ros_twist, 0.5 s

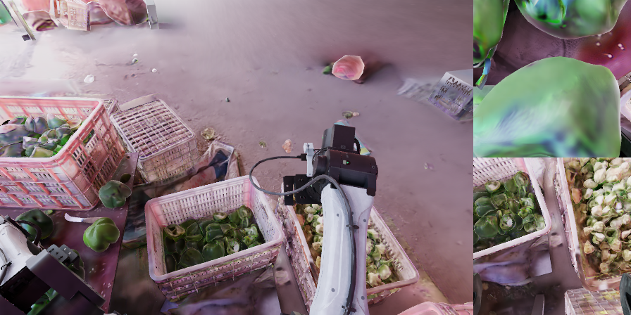R 276 -246 675, 46 -2 -89, -1 -100 1, 98. L 126 398 494, -2 -2 -100, 87 -50 0, 82. Camera -81 -64 1168, 70 0 -71, 1 -100 0

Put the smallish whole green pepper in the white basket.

right_twist: {linear: {x: 0.000, y: 0.000, z: 0.000}, angular: {x: 0.00, y: 0.00, z: 0.00}}
right_gripper: {position: 0.098}
left_twist: {linear: {x: 0.038, y: -0.039, z: 0.000}, angular: {x: 0.01, y: -0.01, z: -0.12}}
left_gripper: {position: 0.068}
